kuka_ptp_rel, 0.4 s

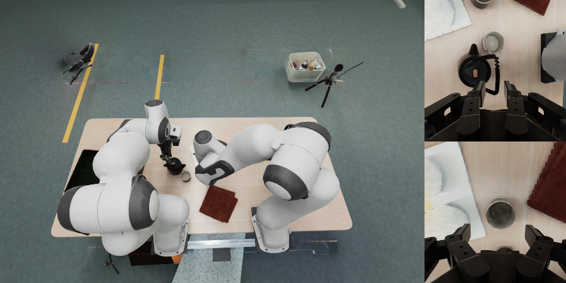R joints 25 -1 26 -156 1 156 96, 257 66 105, 1 1 -100, -100 1 -1, 76. L joints -7 -25 7 -160 3 119 48, 283 248 189, -28 -1 -96, -96 9 28, 28. Camera -175 28 1186, 48 0 -88, -3 -100 -2

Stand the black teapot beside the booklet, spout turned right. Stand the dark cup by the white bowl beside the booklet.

R: PTP_REL {A1 0.24, A2 -0.36, A3 -0.21, A4 0.02, A5 0.22, A6 -0.35, A7 -0.15}
R: GRIP(75.5)
L: PTP_REL {A1 -0.01, A2 -0.01, A3 0.04, A4 0.12, A5 0.02, A6 -0.14, A7 0.01}
